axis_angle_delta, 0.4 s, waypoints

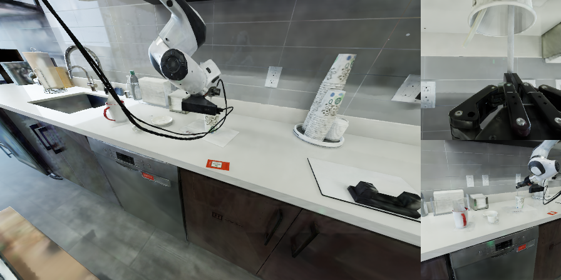R 781 -189 196, 91 10 -41, -11 99 0, 8. Camera 162 -456 359, 78 32 -53, 40 -91 4

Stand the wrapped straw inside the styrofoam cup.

position: -0.5 0.1 -1.5; rotation: 0.20 -0.49 0.85 1.5; gripper: 0.0
